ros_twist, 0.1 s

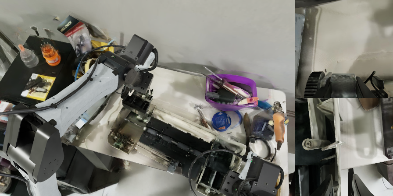R 216 -264 77, 38 -4 -92, -22 -97 -5, 23. L 450 93 142, 44 -9 -89, -22 -98 -1, 25. Camera 57 -33 816, 44 12 -89, 25 -97 0

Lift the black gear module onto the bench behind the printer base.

right_twist: {linear: {x: 0.033, y: 0.006, z: 0.097}, angular: {x: -0.01, y: -0.04, z: 0.00}}
right_gripper: {position: 0.026}
left_twist: {linear: {x: 0.117, y: -0.008, z: 0.003}, angular: {x: -0.02, y: -0.05, z: 0.09}}
left_gripper: {position: 0.000}
